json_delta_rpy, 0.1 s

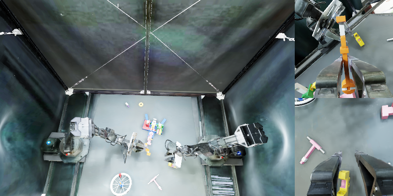R -62 -138 92, -10 72 -69, 94 -15 -29, 20. L -12 -13 115, -30 -95 -3, -78 27 -56, 7. Camera -202 5 1269, 43 -2 -90, 2 -100 3

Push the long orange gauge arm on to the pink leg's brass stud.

{"right": {"position": {"x": 5.4, "y": 9.5, "z": -2.1}, "rotation": {"roll": 2.4, "pitch": -2.9, "yaw": -0.7}}, "left": {"position": {"x": 0.4, "y": 1.9, "z": -5.8}, "rotation": {"roll": -0.6, "pitch": 3.5, "yaw": -0.1}, "grip": 0.00}}
